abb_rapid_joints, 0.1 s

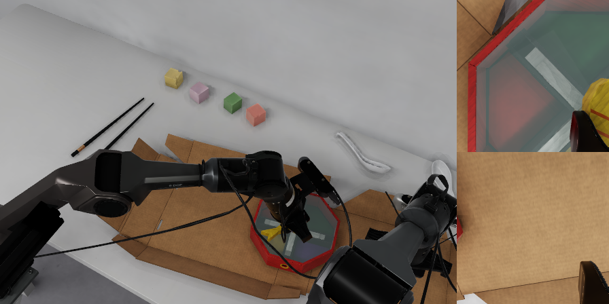R joints -15 99 -66 0 61 -13, 309 -378 87, 0 0 -100, -2 -100 0, 23. L joints -57 143 -132 8 65 -25, 328 -170 63, 26 -21 -94, -58 -81 2, 24. Camera -201 -297 984, 54 28 -79, 46 -89 0
T_ROB_R: MoveAbsJ [-14.9,98.8,-65.9,-0.2,60.7,-13.3], vmax, fine, tool0;
T_ROB_R: g_MoveTo 23.5;
T_ROB_L: MoveAbsJ [-56.6,142.8,-132.1,7.7,64.9,-24.7], vmax, fine, tool0;
T_ROB_L: g_MoveTo 23.9;

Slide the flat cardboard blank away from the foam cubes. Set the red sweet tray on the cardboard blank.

T_ROB_R: g_MoveTo 23.9;
T_ROB_L: MoveAbsJ [-56.4,142.9,-132.0,8.8,65.0,-25.3], vmax, fine, tool0;
T_ROB_L: g_MoveTo 9.3;
